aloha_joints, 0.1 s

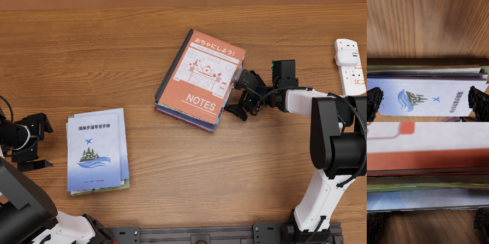R joints 1 120 60 -5 -43 -52, 415 -131 14, 34 68 -65, 89 -45 0, 89. L joints 36 99 71 -69 12 -58, 241 386 101, 2 -24 -97, 99 10 0, 89. Camera 32 35 897, 32 -1 -95, -3 -100 0
[0.630, 1.722, 1.238, -1.212, 0.209, -1.020, 0.99, 0.018, 2.091, 1.049, -0.082, -0.743, -0.905, 0.99]

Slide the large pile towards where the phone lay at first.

[0.630, 1.722, 1.238, -1.212, 0.209, -1.020, 1.00, 0.047, 2.159, 1.175, -0.170, -0.808, -0.976, 1.00]
